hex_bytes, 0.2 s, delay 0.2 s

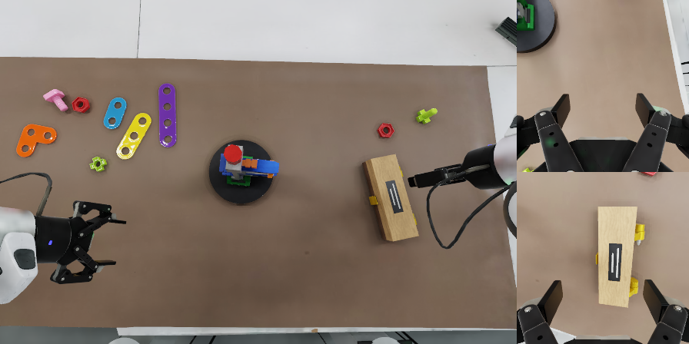R 387 563 75, -19 98 -3, 96 19 20, 88. L -284 562 -61, 43 90 -13, -15 -7 -99, 79. Camera 765, 2 99 16, 100 -2 0

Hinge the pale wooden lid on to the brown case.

done
